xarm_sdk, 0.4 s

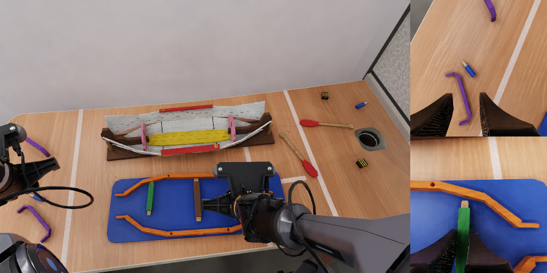R 209 -100 23, 50 -4 -86, -10 -99 -1, 11. L 243 336 122, 28 21 -94, 43 -90 -7, 28. Camera -31 6 646, 56 -7 -83, -12 -99 0
right.set_servo_cartesian([209.4, -99.8, 22.7, -179.4, -30.1, -6.3])
right.set_gripper_position(97)
left.set_servo_cartesian([242.8, 336.0, 122.3, -175.5, -19.9, 24.2])
left.set_gripper_position(237)

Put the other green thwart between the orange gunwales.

right.set_servo_cartesian([211.0, -101.6, 19.8, -179.7, -30.0, -6.6])
right.set_gripper_position(0)
left.set_servo_cartesian([242.9, 335.8, 122.4, -175.4, -19.8, 24.2])
left.set_gripper_position(241)
